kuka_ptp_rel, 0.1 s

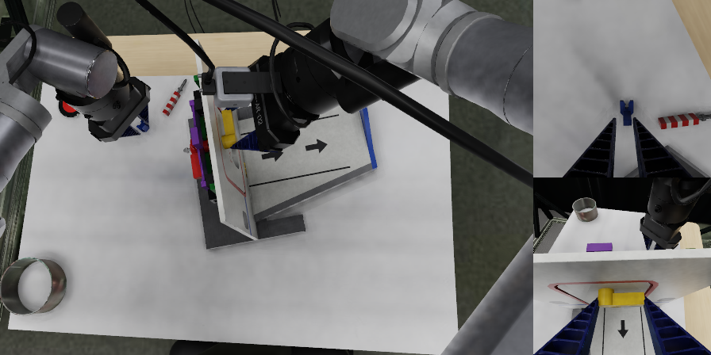R joints -80 -57 98 -80 26 -45 -12, 367 -63 210, -15 74 -65, 98 20 0, 55. L joints -53 12 -22 -37 27 74 16, 431 156 27, 3 6 -100, 81 -59 -1, 23. Camera 155 -203 856, 21 13 -97, 3 -99 -13

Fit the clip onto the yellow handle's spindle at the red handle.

R: GRIP(13.7)
L: PTP_REL {A1 -0.45, A2 -0.23, A3 -0.08, A4 1.39, A5 -0.04, A6 -0.84, A7 0.33}
L: GRIP(21.8)
